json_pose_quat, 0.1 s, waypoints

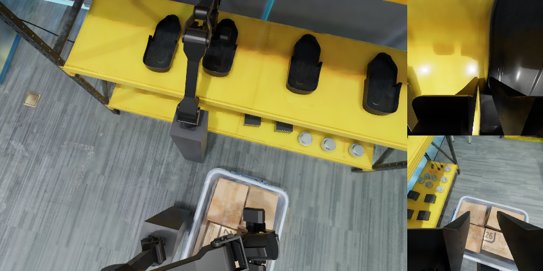R 346 -105 237, 62 13 -78, 20 -98 -1, 40. L -13 655 58, 0 -4 -100, 100 1 0, 15. Camera 127 -5 1003, -6 22 -97, 97 24 0
{"right": {"position": [0.346, -0.105, 0.237], "rotation": [0.037, -0.938, -0.094, -0.332], "gripper": 0.040}, "left": {"position": [-0.013, 0.655, 0.058], "rotation": [0.014, 0.703, 0.711, -0.015], "gripper": 0.015}}

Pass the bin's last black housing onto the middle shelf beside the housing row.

{"right": {"rotation": [0.033, -0.938, -0.096, -0.330]}, "left": {"position": [-0.013, 0.655, 0.053], "rotation": [0.015, 0.703, 0.711, -0.016], "gripper": 0.000}}
